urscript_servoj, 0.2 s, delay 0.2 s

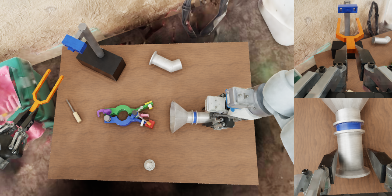R joints -62 35 3 85 -5 3 -62, 313 -277 126, 0 50 -86, 100 -1 0, 46. L joints 20 -19 101 -122 -22 -38 -62, 287 159 328, 87 -43 -26, -44 -90 0, 12. Camera 147 -199 967, 26 11 -96, 3 -99 -11
servoj([-1.0870, 0.6165, 0.0486, 1.4862, -0.0806, 0.0475, -1.0871]) # right
rq_move(139) # right
servoj([0.3412, -0.3299, 1.7652, -2.1274, -0.3800, -0.6631, -1.0790]) # left
rq_move(225) # left

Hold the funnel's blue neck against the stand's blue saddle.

servoj([-1.0249, 0.6217, -0.0684, 1.7065, -0.3445, -0.3423, -1.1158]) # right
rq_move(138) # right
rq_move(255) # left
